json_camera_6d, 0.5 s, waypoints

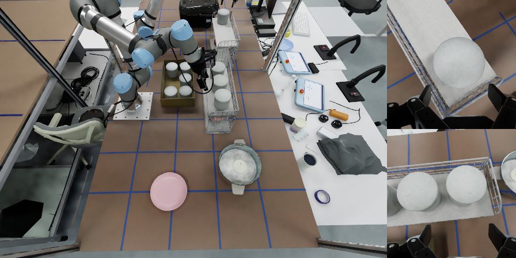R 70 -236 904, 38 48 79, -7 87 -49, 87. L 260 -964 1354, -18 75 64, -87 -42 25, 87. Camera 1008, -1 -49 -87
{"right": {"position": [0.070, -0.236, 0.904], "rotation": [0.922, -0.128, -0.365, -0.074, 0.868, -0.492], "gripper": 0.087}, "left": {"position": [0.260, -0.964, 1.354], "rotation": [-0.454, 0.518, -0.725, -0.873, -0.419, 0.248], "gripper": 0.087}}

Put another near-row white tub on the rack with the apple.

{"right": {"position": [0.070, -0.237, 0.905], "rotation": [0.922, -0.128, -0.365, -0.074, 0.868, -0.492], "gripper": 0.088}, "left": {"position": [0.211, -0.812, 1.266], "rotation": [-0.608, 0.425, -0.670, -0.755, -0.571, 0.323], "gripper": 0.088}}
